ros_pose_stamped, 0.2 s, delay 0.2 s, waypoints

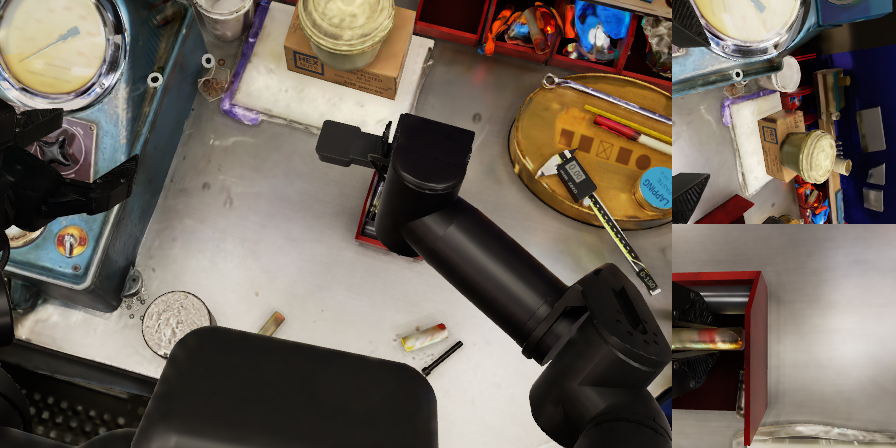R 451 -33 31, 0 1 -100, 100 -2 0, 22. L 371 319 271, 77 -26 -58, -30 -95 4, 103. Camera 71 -36 1156, 29 8 -95, 27 -96 0
right_pose: {position: {x: 0.4514, y: -0.0330, z: 0.0306}, orientation: {x: -0.716, y: -0.699, z: -0.003, w: 0.003}}
right_gripper: {position: 0.0216}
left_pose: {position: {x: 0.3706, y: 0.3192, z: 0.2707}, orientation: {x: 0.882, y: -0.123, z: 0.447, w: 0.088}}
left_gripper: {position: 0.1030}

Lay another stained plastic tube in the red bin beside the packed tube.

right_pose: {position: {x: 0.4379, y: -0.0241, z: 0.0723}, orientation: {x: -0.713, y: -0.701, z: -0.002, w: 0.003}}
right_gripper: {position: 0.0256}
